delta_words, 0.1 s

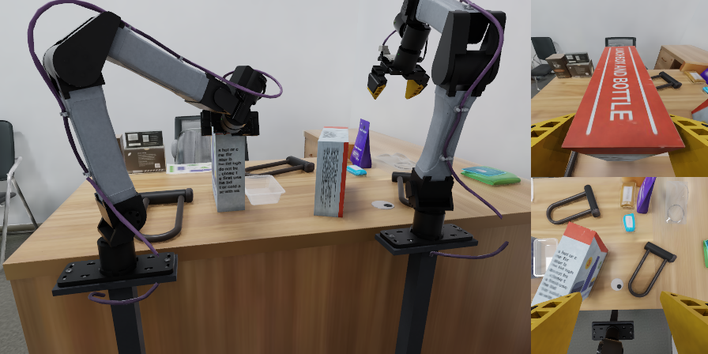R 357 56 973, -9 88 47, 98 0 19, 93. L -99 135 894, -21 29 93, 98 2 22, 92. Camera 372, 0 30 96, 100 0 0

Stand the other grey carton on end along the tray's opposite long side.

R left 30 down 8 away 24 tipaway 1 cw 4 tipleft 1 L right 1 up 15 near 3 tipaway 0 open 1
